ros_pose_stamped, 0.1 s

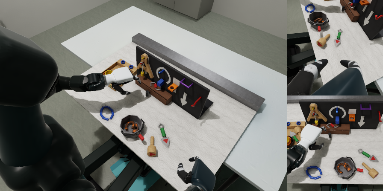R 340 -349 215, 34 63 -69, 92 -36 13, 26, tips -6 68 200, 0 112 197, -12 80 139, -35 88 135, -57 99 133. L 521 93 140, 29 -41 -87, 90 -21 39, 66, tips -18 63 175, -8 179 172, 5 111 123, 28 117 119, 51 127 115. Camera 28 -422 942, 47 43 -77, 67 -74 0
right_pose: {position: {x: 0.3396, y: -0.3490, z: 0.2148}, orientation: {x: -0.746, y: -0.539, z: -0.353, w: 0.170}}
right_gripper: {position: 0.0264}
right_thumb: {thumb_x: -0.0061, thumb_y: 0.0675, thumb_z: 0.2003}
right_index: {index_x: 0.0001, index_y: 0.1122, index_z: 0.1969}
right_middle: {middle_x: -0.0121, middle_y: 0.0802, middle_z: 0.1386}
right_ring: {ring_x: -0.0349, ring_y: 0.0884, ring_z: 0.1347}
right_little: {little_x: -0.0573, little_y: 0.0993, little_z: 0.1333}
left_pose: {position: {x: 0.5212, y: 0.0926, z: 0.1402}, orientation: {x: 0.777, y: 0.575, z: -0.007, w: 0.257}}
left_gripper: {position: 0.0658}
left_thumb: {thumb_x: -0.0179, thumb_y: 0.0632, thumb_z: 0.1748}
left_index: {index_x: -0.0081, index_y: 0.1786, index_z: 0.1721}
left_middle: {middle_x: 0.0049, middle_y: 0.1108, middle_z: 0.1231}
left_ring: {ring_x: 0.0280, ring_y: 0.1172, ring_z: 0.1188}
left_little: {little_x: 0.0512, little_y: 0.1274, little_z: 0.1150}

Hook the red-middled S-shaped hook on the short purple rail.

right_pose: {position: {x: 0.3396, y: -0.3488, z: 0.2149}, orientation: {x: -0.746, y: -0.539, z: -0.353, w: 0.170}}
right_gripper: {position: 0.0262}
right_thumb: {thumb_x: -0.0060, thumb_y: 0.0674, thumb_z: 0.2004}
right_index: {index_x: 0.0002, index_y: 0.1129, index_z: 0.1972}
left_pose: {position: {x: 0.5301, y: 0.0710, z: 0.1248}, orientation: {x: 0.724, y: 0.623, z: -0.064, w: 0.289}}
left_gripper: {position: 0.0654}
left_thumb: {thumb_x: -0.0177, thumb_y: 0.0639, thumb_z: 0.1753}
left_index: {index_x: -0.0081, index_y: 0.1781, index_z: 0.1721}
